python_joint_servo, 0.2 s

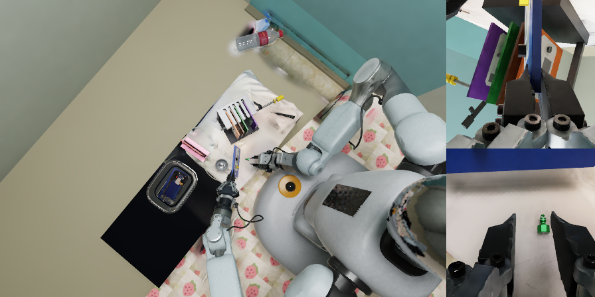R joints -24 51 -73 113 68 -7 55, 296 14 66, 54 36 -76, 52 -85 -3, 22. L joints 62 -27 12 -105 132 -4 -23, 333 104 138, 36 -79 -50, 80 54 -26, 5. Camera 347 147 1286, 7 -8 -99, -78 -63 0
right.servo_j([-0.422, 0.887, -1.279, 1.976, 1.190, -0.123, 0.955])
right.gripper.move(0.022)
left.servo_j([1.086, -0.473, 0.218, -1.833, 2.308, -0.072, -0.402])
left.gripper.move(0.005)

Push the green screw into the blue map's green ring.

right.servo_j([-0.447, 0.876, -1.307, 1.941, 1.130, -0.074, 0.939])
right.gripper.move(0.023)
left.gripper.move(0.000)
